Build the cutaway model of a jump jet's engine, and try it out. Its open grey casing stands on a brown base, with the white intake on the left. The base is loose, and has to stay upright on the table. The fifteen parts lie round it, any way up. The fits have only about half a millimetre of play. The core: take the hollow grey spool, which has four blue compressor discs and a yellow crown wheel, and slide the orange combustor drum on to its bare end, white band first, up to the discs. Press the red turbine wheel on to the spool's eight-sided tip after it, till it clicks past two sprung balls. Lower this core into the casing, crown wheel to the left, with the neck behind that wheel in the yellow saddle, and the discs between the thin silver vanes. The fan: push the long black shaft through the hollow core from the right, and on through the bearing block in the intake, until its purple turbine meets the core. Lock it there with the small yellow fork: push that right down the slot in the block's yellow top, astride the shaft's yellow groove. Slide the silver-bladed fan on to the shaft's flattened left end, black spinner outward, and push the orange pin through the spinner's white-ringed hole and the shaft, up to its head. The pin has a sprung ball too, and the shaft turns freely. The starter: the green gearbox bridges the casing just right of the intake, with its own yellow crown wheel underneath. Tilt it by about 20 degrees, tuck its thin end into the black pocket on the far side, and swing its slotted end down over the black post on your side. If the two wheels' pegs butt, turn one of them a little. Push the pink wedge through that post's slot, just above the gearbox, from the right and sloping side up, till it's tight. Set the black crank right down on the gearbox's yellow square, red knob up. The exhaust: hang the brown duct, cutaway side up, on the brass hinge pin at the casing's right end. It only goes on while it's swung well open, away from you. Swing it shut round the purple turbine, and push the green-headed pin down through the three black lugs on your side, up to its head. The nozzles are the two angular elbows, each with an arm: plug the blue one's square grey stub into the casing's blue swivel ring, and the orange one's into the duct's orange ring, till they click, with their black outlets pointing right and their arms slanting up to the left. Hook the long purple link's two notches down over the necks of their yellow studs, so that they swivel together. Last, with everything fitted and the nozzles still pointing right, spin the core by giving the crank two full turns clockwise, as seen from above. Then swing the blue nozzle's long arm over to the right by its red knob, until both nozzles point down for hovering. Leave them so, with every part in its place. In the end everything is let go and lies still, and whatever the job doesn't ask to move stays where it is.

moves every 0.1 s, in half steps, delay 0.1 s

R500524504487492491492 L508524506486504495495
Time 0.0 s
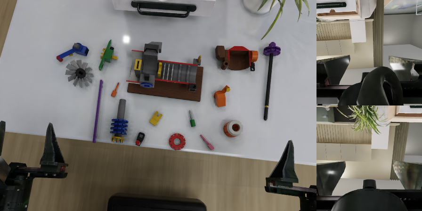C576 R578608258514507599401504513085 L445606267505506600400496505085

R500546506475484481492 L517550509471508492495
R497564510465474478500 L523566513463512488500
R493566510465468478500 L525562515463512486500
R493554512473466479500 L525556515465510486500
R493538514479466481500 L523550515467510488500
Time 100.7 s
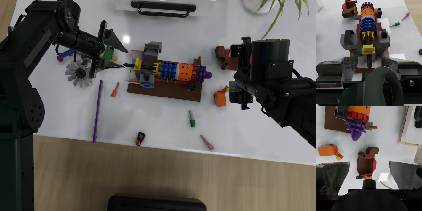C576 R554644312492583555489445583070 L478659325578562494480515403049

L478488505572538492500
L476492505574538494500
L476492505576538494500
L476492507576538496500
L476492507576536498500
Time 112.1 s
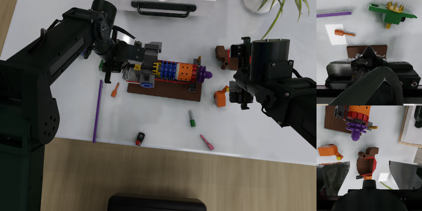C576 R554644312492583555489445583070 L476673325520598503512494599026

L516500499
L516500499
L514500499
L516500499
L514500499
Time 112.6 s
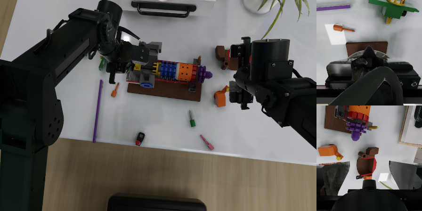C576 R554644312492583555489445583070 L479673325520598503512494599026

L514500499
L514500499
L512500499
L516500499500502498490
L516500499
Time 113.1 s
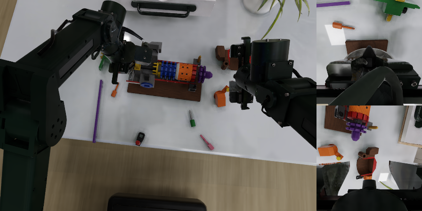C576 R554644312492583555489445583070 L480673325519598503512494599026

L518500499
L518500499500502494490
L518500499500502494490
L518500499500502494490
L518500499500502494490
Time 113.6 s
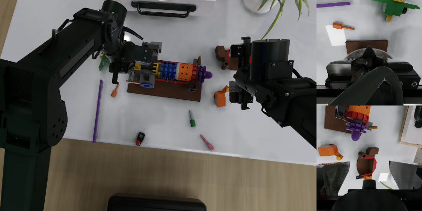C576 R554644312492583555489445583070 L480673325519598503512495599026

L518500499500502494490
L518500499500502494490
L518500499502502494490
L518500499502502494490
L500500500500500500490
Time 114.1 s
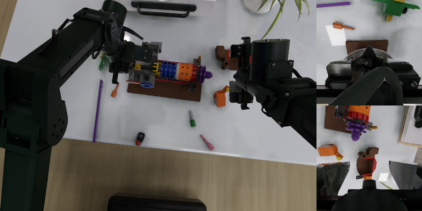C576 R554644312492583555489445583070 L480673325519598503512495599026

hold
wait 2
L502500500500500500515
L502500500500500500515
L500500500500500500512
L492500500
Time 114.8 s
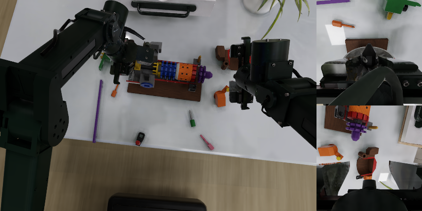C576 R554644312492583555489445583070 L481673325519598503512494599039

L494500500
L496500500
L496500500
L492478498
L488454497
L481446491502490498500
L475450487504480496500
L473480483504468494500
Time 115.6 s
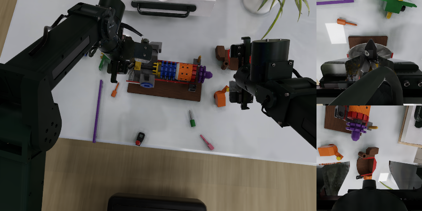C576 R554644312492583555489445583070 L480665322521598504507494600039

L477500483506462492500
L479510485506460492500
L481510489508458492500
L479510487509454489500
L477510483509448487500
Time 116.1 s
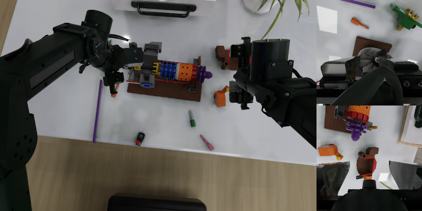C576 R554644312492583555489445583070 L476668315526596512477494597039

L473514481509440485500
L471516480511434483500
L471518478513430483500
L469516480513428483500
L467514482513428483500
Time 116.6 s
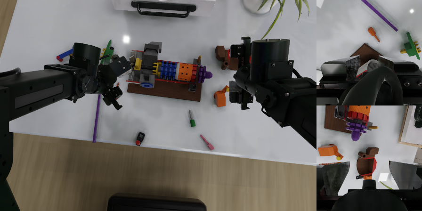C576 R554644312492583555489445583070 L471675305528592528434497575039

L465514482513426485500
L467522488513432487500
L470530494513436487500
L483534511512458493500
L491536525510480499500
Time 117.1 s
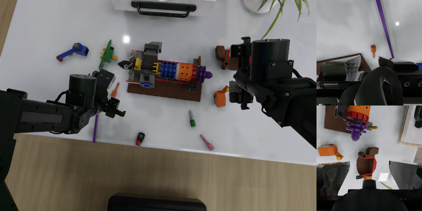C576 R554644312492583555489445583070 L466683299521588543407504537039

L495516526508492502500
L491502517506494504500
L489494511506494504500
L488494509504496504500
L488496507504496506500
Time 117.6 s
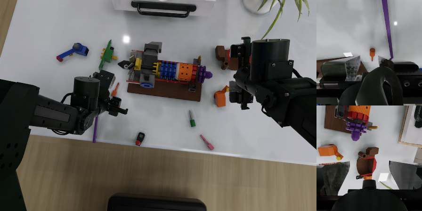C576 R554644312492583555489445583070 L466686302521587545406504535039

L488496507504496506500
L490496507504496504500
L496496504
L498498502
hold
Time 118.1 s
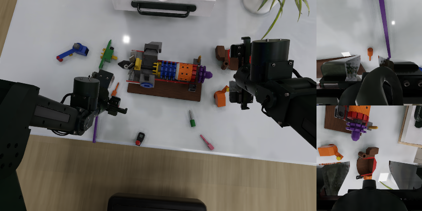C576 R554644312492583555489445583070 L465686302519586547406502534039

hold
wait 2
L500512508
L503524516
L505534518
L505538516498502500500
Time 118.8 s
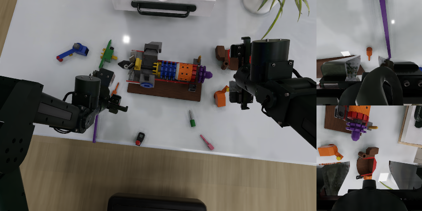C576 R554644312492583555489445583070 L466689305518586548406502533039

L505530512
L504524508
L502514504
L502508500
L502504498
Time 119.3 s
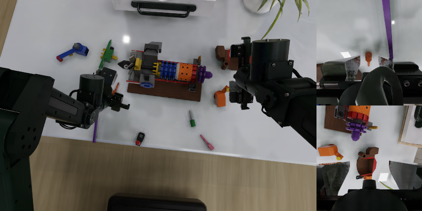C576 R554644312492583555489445583070 L466693307518586548406502533039

L502504496
L502506496
L502506496
L502504498
hold
L502502498498500500460
L500502498498500500460
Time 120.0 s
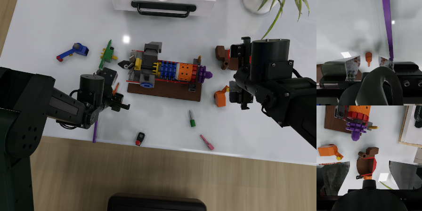C576 R554644312492583555489445583070 L466693307518586547406501534025

L500502498498500500476
L500500498500500500488
L500502498500500500488
L500500498500500500488
L500486500
L500472500
L500458502
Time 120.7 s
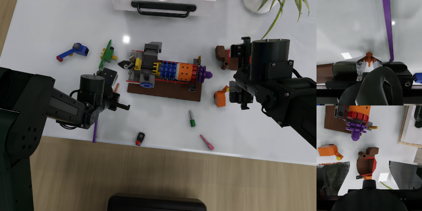C576 R554644312492583555489445583070 L466692306518587546406502534013

L500450504
L500460502
L500470502
L500486500
L500492500
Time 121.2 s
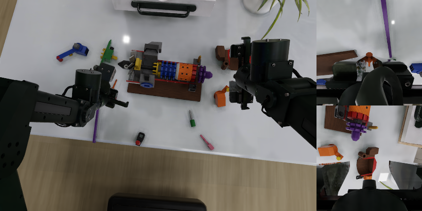C576 R554644312492583555489445583070 L466684307518587547406501534013

L500496502
L500494502
L502494504
L500494504
L500496504
L502496504
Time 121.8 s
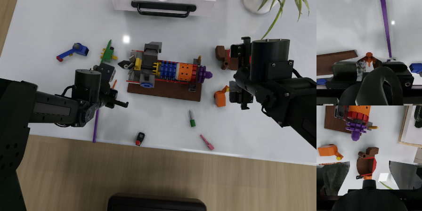C576 R554644312492583555489445583070 L466684307518587547406501534013

hold
hold
hold
hold
L504490500489492487490
L510478501479484475490
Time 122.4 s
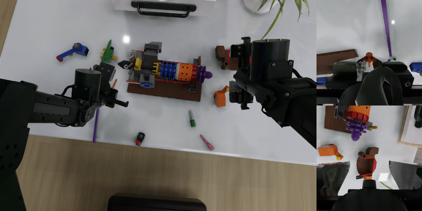C576 R554644312492583555489445583070 L467683307520587545406504533013

L514468501468476460490
L518466495461472452490
L517466489455470448490
L519464489455470448490
L521462489455470448490
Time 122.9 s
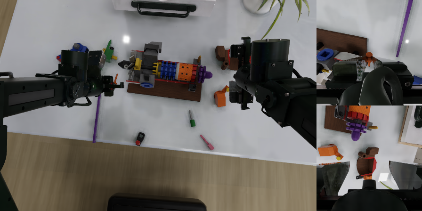C576 R554644312492583555489445583070 L470674309543585529410543506013

L522460491455470448490
L522462491455472448490
L521464489455472448490
L522464491455472448490
L522462493455470448490
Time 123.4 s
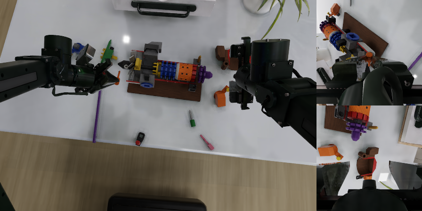C576 R554644312492583555489445583070 L475663309570569517437571469013

L520466497457472450490
L518468501459474454490
L515490515472484469490
L510510528485490483490
L505514518494496492490
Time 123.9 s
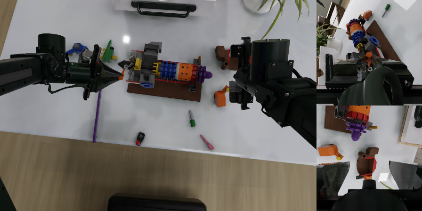C576 R554644312492583555489445583070 L478659312585551516466575443013

L502508506
hold
L502502498
L502504496
L502504496
L500504496
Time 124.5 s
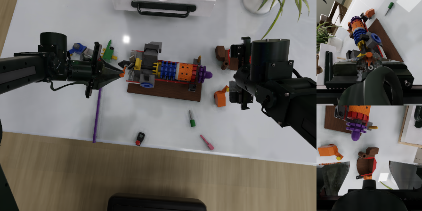C576 R554644312492583555489445583070 L479659313585550516467574442013

hold
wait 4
L498502500
L498504500500502498490
L498504502
L500504506
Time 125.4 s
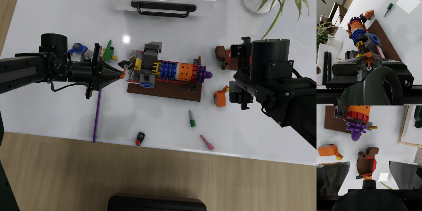C576 R554644312492583555489445583070 L478661313586549515468574441013

L501504512
L503508514
L503508512
L503508510
L503508512
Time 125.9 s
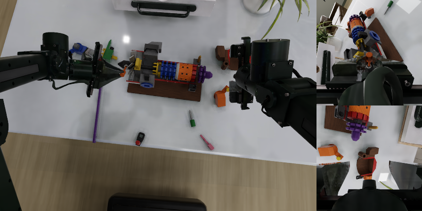C576 R554644312492583555489445583070 L478662315586548515468575442013

L503508512
L503510512
L503510514
L503510514
L503512514
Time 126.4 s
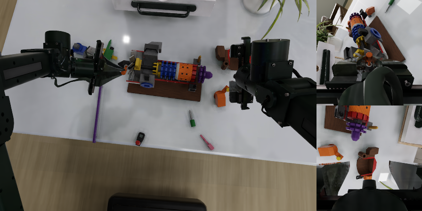C576 R554644312492583555489445583070 L479664318587548514468575442013

L503512514
L503510514
L503510514
L503512514
L503510512
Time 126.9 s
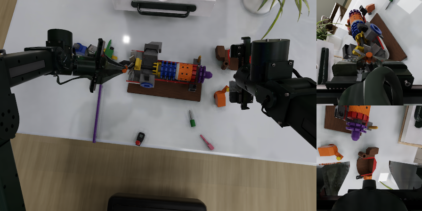C576 R554644312492583555489445583070 L479666320587548514468575442013

L503510512502498504490
L503510512502498506490
L503510512502498506490
L503512514504496508490
L503514516507496510490
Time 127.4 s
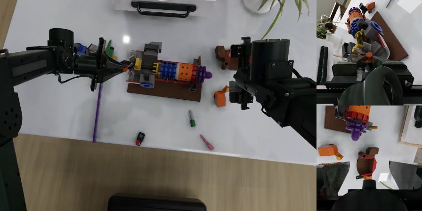C576 R554644312492583555489445583070 L479667321587548515469575441013

L500500500500500500490
hold
hold
hold
L502502500500500500520
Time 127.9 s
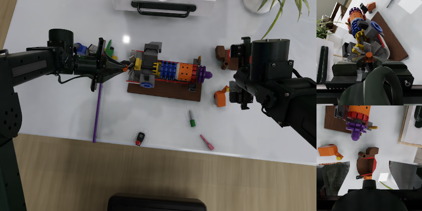C576 R554644312492583555489445583070 L479667321587547515469575441013

L502502500500500500520
L502500502500500500514
hold
hold
hold
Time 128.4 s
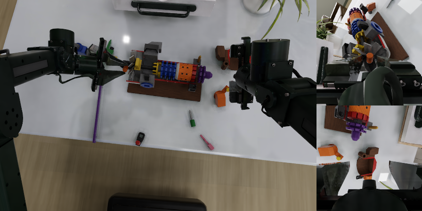C576 R554644312492583555489445583070 L480667321587547515469575441031

hold
L474488497
L450474493
L435478492519504517500
L442484495538510534500
L462504498551514547500
L472516502555516553500
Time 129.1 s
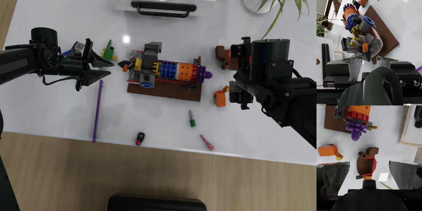C576 R554644312492583555489445583070 L468665319578559521454577455031

L474522505557516555500
L475518511559516555500
L473516514559516555500
L473514514559516555500
L473514516561514555500
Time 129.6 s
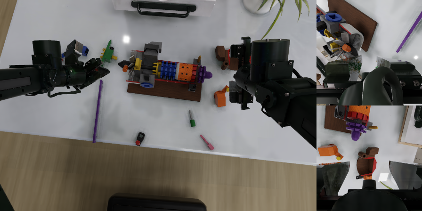C576 R554644312492583555489445583070 L463671318553575541421560492031

L473512516561514555500
L473508518561516555500
L473504519561516555500
L473508516561516555500
L473508514559514555500
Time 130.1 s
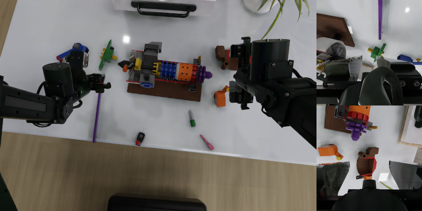C576 R554644312492583555489445583070 L457677318529568568404519521031

L475508519559514553500
L479508523557514549500
L490512531538508532500
L500512540521504517500
L504502530510502505500
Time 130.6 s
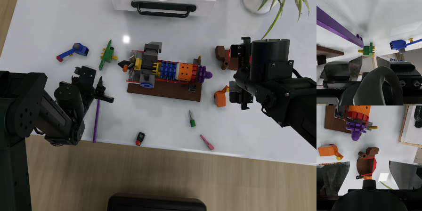C576 R554644312492583555489445583070 L453684323517550585406481529031

L502500508
hold
L500496500
L500496500
L500496500
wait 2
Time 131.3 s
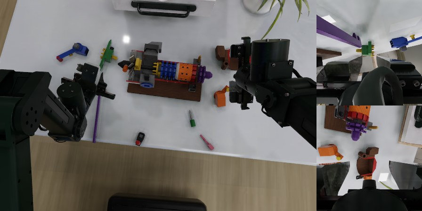C576 R554644312492583555489445583070 L454684324517549586406480529031

hold
hold
L503506512
L503512526
L506520530
L506526528
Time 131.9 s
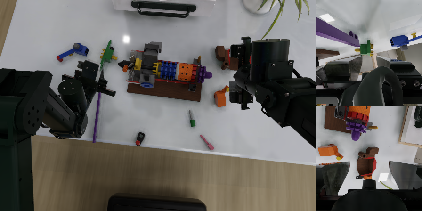C576 R554644312492583555489445583070 L454685329517547587407480529031

L505522522
L505518516
L502512506
L502510500
L500506498
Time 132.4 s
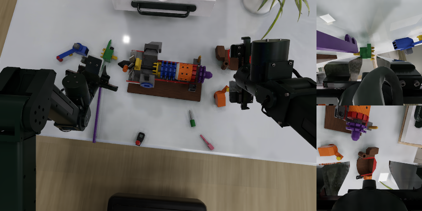C576 R554644312492583555489445583070 L455688332517548586407480530031

L500506498
L500506498
L500504498
L500504498
hold
L502502500500500500468
L502500500500500500468
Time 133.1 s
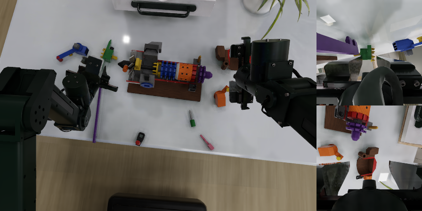C576 R554644312492583555489445583070 L455688332517549586407480530017

L500500500500500500483
L500500500500500500493
L500500500500500500493
L500500500500500500493
L500486500
L500470500
L500456502
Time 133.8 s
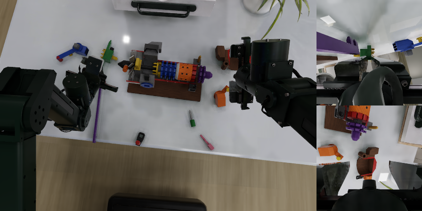C576 R554644312492583555489445583070 L455688331517550585407480530008

L500446508
L500454508
L500466506
L500480504
L500486504
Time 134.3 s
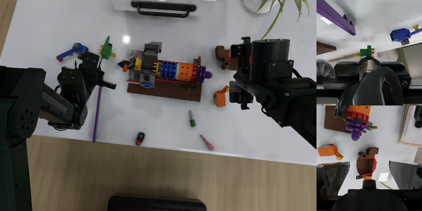C576 R554644312492583555489445583070 L455680331517550585407480530008

L500488506
L500488506
L500488508
L500488508
L500490506
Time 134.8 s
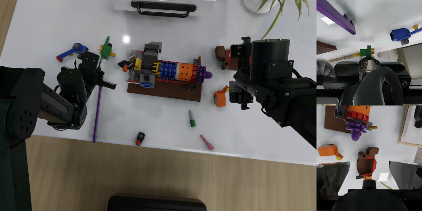C576 R554644312492583555489445583070 L455680331517550585407480530008

L500492504
L500494504
L500496502
hold
hold
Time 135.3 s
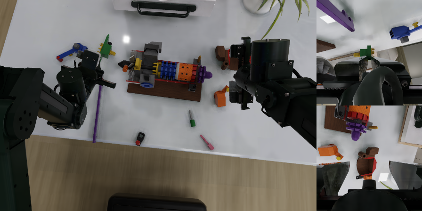C576 R554644312492583555489445583070 L455679332517549586407480530008

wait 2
R507480490492490496476 L500480472496498496493
R513460479484480495476 L501458444489496491493
R494446466474462493487 L494442428477492481493
R470452456464450492500 L486442419466488472493
R433472442455444490500 L487454417452484465493
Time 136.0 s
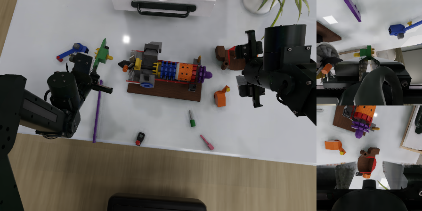C576 R553635308487590541472456585047 L454667320518556581404492527008

R410488435453442489500 L496464418444480459493
R390506432453444489500 L518474423439480455493
R386514436457448490500 L530482428437480453493
R383528446464456492500 L540484430435480453493
R383538456470464492500 L546478431437480453493
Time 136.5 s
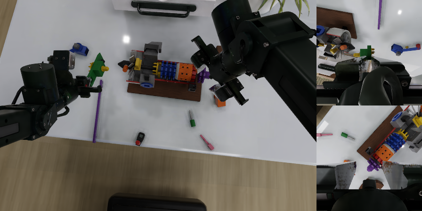C576 R527635296484599504434486574047 L457656306530577556406532505008

R403548475478476495500 L556474425437480455493
R421554488486486497500 L562472421437482455493
R452552499492496498500 L576480420437480453493
R470546502 L586488419437480453493
R486524505 L608502430441480455493
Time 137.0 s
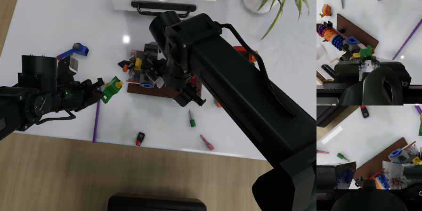C576 R510647293487599492425496566047 L472650291552581526424558471008

R494508504 L623510443444480459493
L623500477456484468493
L616484506467488474493
L586476525481490483493
L557478521485494491493
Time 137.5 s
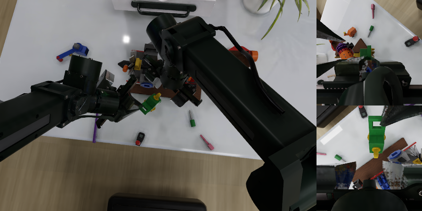C576 R509648294487599493425495567047 L498649287569572510443562446008

L525490509490496497493
L508498498492500498493
L500504492494500500493
L500504492
L500504494
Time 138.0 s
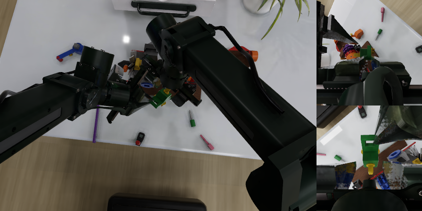C576 R509648294487599493426495567047 L501647290569571509445561443008

L500502494
L500502494
L500502496
hold
hold
hold
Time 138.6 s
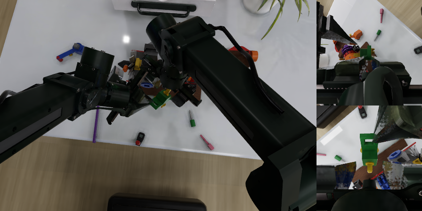C576 R509648294487599492426495567047 L501648289569572508445560443008

hold
R498514500500498500500
R496528502500496500500
R494540500
R494544498
R496534498
R496524500
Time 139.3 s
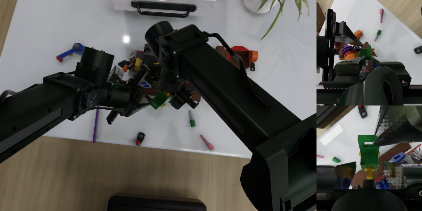C576 R508656293487599491425496566047 L501648289569571508445560443008

R498514502
R500508500
R500504498
hold
R500502500502498500460
